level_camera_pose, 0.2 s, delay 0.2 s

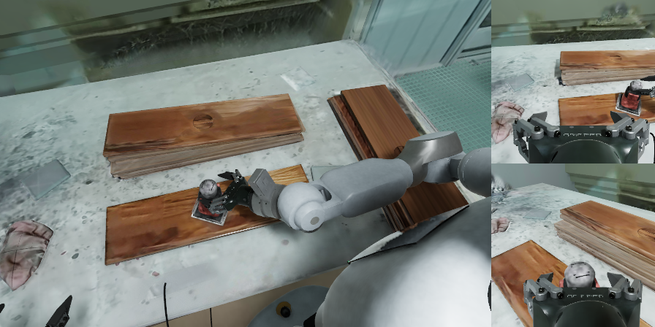R -105 665 367, -73 51 45, 52 0 85, 89. L -329 473 62, -8 58 81, 99 -1 11, 102. Camera 809, -1 83 56, 100 1 0
R474666342427551545552500585089 L418618265492558581599499511102

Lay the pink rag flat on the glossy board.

R477664340427552544552500586090
